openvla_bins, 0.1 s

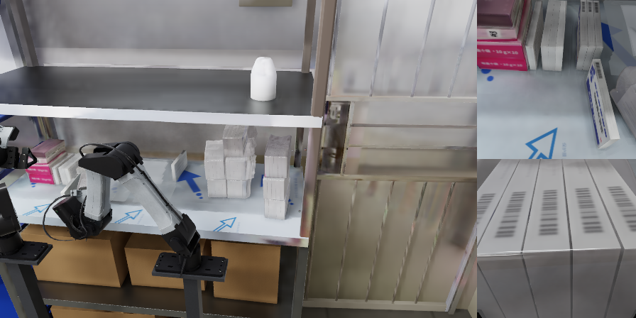R -518 174 1247, -22 -22 95, 97 -11 20, 65. L -719 2 1167, 8 10 99, 100 3 -9, 98. Camera 783, 0 -88 -47

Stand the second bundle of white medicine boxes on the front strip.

128 128 128 128 128 128 62 128 128 128 128 128 128 255
